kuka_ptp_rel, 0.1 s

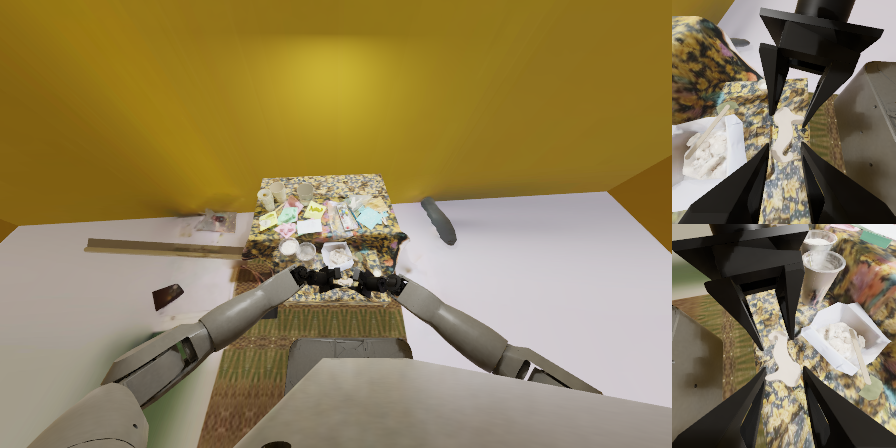R joints -5 -35 50 88 -8 -8 29, 395 -9 119, 22 76 -61, 96 -27 1, 43. L joints 15 41 -60 -85 12 2 37, 398 42 121, 6 -78 -63, -100 -7 0, 38. Torso joints -606. Base. Camera 161 59 969, 54 0 -84, 0 -100 0

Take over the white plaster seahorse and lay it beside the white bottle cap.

R: PTP_REL {A1 -0.71, A2 -1.07, A3 0.59, A4 -0.62, A5 -0.05, A6 2.48, A7 2.92}
R: GRIP(36.5)
L: PTP_REL {A1 -0.07, A2 0.86, A3 0.15, A4 -1.21, A5 0.15, A6 -0.18, A7 0.22}
L: GRIP(40.4)
